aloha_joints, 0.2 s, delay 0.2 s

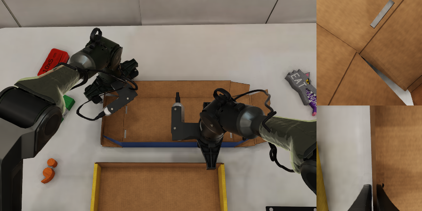R joints 40 105 -51 -4 38 -47, 236 -114 45, 3 2 -100, 100 0 3, 3. L joints -25 131 -91 5 54 114, 402 135 25, 8 5 -100, -62 78 -1, 96. Camera -9 -11 857, 40 2 -92, 0 -100 -2
[-0.444, 2.282, -1.589, 0.083, 0.935, 1.993, 0.96, 0.703, 1.828, -0.897, -0.073, 0.656, -0.817, 0.03]

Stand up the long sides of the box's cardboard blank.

[-0.424, 2.147, -1.327, 0.007, 0.691, 2.062, 0.96, 0.702, 1.855, -0.888, -0.064, 0.655, -0.817, 0.00]
